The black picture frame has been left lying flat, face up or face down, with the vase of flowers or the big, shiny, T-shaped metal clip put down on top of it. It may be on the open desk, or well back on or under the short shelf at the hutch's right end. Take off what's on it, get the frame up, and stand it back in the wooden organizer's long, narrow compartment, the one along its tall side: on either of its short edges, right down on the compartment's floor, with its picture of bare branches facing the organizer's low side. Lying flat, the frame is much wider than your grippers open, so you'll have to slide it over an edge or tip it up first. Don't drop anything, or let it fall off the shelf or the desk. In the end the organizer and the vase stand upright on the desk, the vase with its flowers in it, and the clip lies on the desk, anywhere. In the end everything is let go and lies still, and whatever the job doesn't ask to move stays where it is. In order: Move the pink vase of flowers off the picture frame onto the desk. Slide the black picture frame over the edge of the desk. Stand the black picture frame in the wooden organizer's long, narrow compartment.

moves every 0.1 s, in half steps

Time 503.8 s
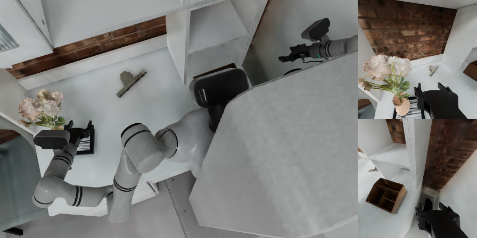C570 R605747410463582544575498566064e630715336 L406746335501558582600500499065e449728265

L500504497e505500496
L495512486506496499500e519498484
L487524471512492497500e537496470
L478538452515484496500e551492461
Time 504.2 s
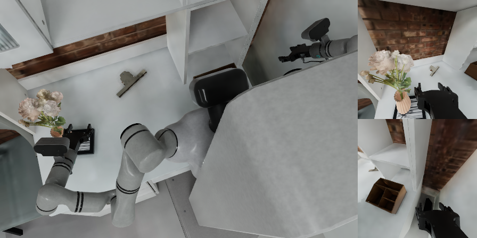C570 R605747410463582544575498566064e630715336 L404749331498553585600500502065e454727261

L468548435514474498500e562490459
L464556417511466498500e567486460
L466558408507464500500e562484466
L474550414502468501500e550486475
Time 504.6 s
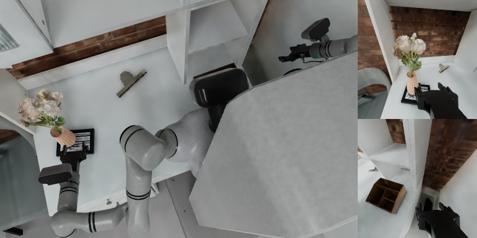C570 R605747410463582544575498566064e630715336 L397760315479547586597500524065e465725254

L485534442500480500500e531492485
L495514476500492500500e511496495
L500502497
hold
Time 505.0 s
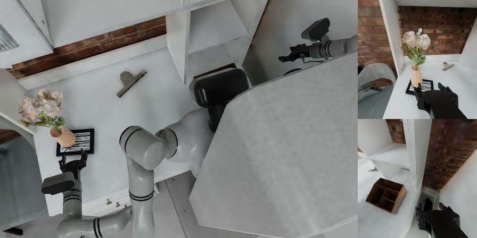C570 R605747410463582544575498566064e630715336 L396763310474547584596500529065e469724253

hold
hold
L491504506504496501500
L481508513506494502500
L477508518506494502500
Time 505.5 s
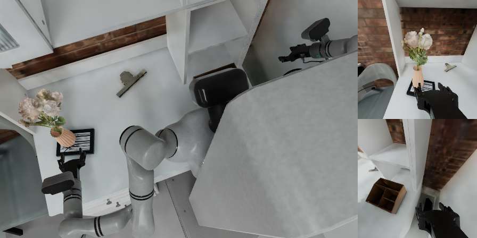C570 R605747410463582544575498566064e630715336 L393764311471545585595500532065e468725254

L477508518506494502500
L478510516506494502500
L478512516506494502500
L486508512
